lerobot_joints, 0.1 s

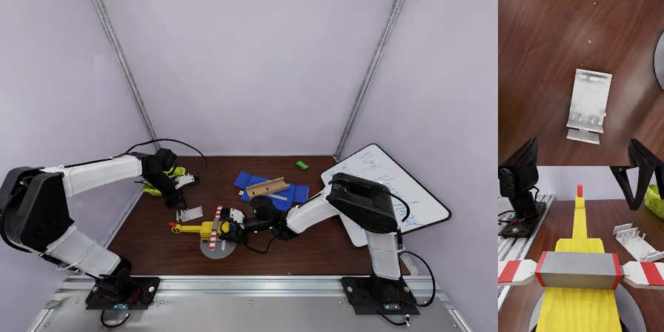R joints 65 118 56 40 -24 -9, 163 100 75, 0 94 -35, 100 0 -1, 44. L joints -16 86 62 -52 11 44, 287 283 103, 17 -25 -95, -88 -48 -3, 77. Camera -171 0 651, 78 1 -63, 0 -100 -1
{"right_j1.pos": 64.6, "right_j2.pos": 118.0, "right_j3.pos": 55.7, "right_j4.pos": 39.8, "right_j5.pos": -24.2, "right_j6.pos": -8.6, "right_grip.pos": 47, "left_j1.pos": -16.1, "left_j2.pos": 86.5, "left_j3.pos": 61.9, "left_j4.pos": -51.9, "left_j5.pos": 11.0, "left_j6.pos": 44.4, "left_grip.pos": 83}

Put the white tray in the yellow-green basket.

{"right_j1.pos": 64.6, "right_j2.pos": 117.8, "right_j3.pos": 55.8, "right_j4.pos": 39.8, "right_j5.pos": -24.1, "right_j6.pos": -8.8, "right_grip.pos": 0, "left_j1.pos": -13.6, "left_j2.pos": 89.2, "left_j3.pos": 58.2, "left_j4.pos": -48.2, "left_j5.pos": 16.0, "left_j6.pos": 55.3, "left_grip.pos": 83}
